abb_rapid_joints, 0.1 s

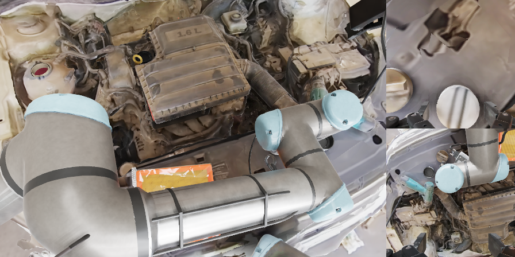R joints 60 -126 100 -90 -75 -30, 364 -364 502, 50 1 -87, -5 100 -2, 87. L joints 16 -33 49 -106 -74 -43, 424 -357 42, 26 8 -96, 48 85 21, 79. Camera 45 -94 761, 52 -1 -86, 0 -100 0
T_ROB_R: MoveAbsJ [60.0,-126.0,100.1,-90.0,-75.1,-29.9], vmax, fine, tool0;
T_ROB_R: g_MoveTo 87.1;
T_ROB_L: MoveAbsJ [15.8,-33.2,49.5,-105.7,-74.1,-43.3], vmax, fine, tool0;
T_ROB_L: g_MoveTo 79.1;

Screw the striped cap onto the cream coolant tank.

T_ROB_L: MoveAbsJ [15.7,-32.8,49.3,-105.5,-73.5,-43.9], vmax, fine, tool0;
T_ROB_L: g_MoveTo 39.5;
